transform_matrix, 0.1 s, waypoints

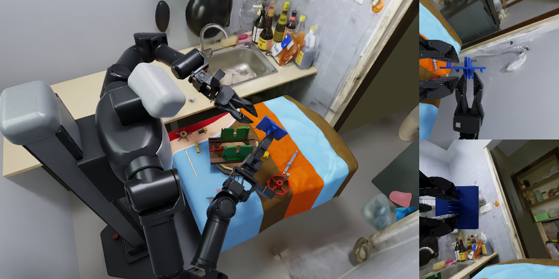R 477 -109 332, 84 51 21, 2 35 -94, 26. L 444 -26 361, 54 -79 -30, -84 -50 -20, 26. Camera 32 -555 1146, 23 53 -82, 92 -40 0
right matrix: 0.548 0.017 0.836 0.477 -0.786 0.352 0.508 -0.109 -0.286 -0.936 0.206 0.332; gripper: 0.026
left matrix: -0.013 -0.840 0.543 0.444 -0.359 -0.503 -0.786 -0.026 0.933 -0.205 -0.295 0.361; gripper: 0.026

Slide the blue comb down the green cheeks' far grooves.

right matrix: 0.549 0.020 0.836 0.477 -0.784 0.358 0.507 -0.109 -0.289 -0.934 0.212 0.332; gripper: 0.000
left matrix: -0.027 -0.835 0.549 0.448 -0.356 -0.505 -0.786 -0.028 0.934 -0.217 -0.283 0.367; gripper: 0.027
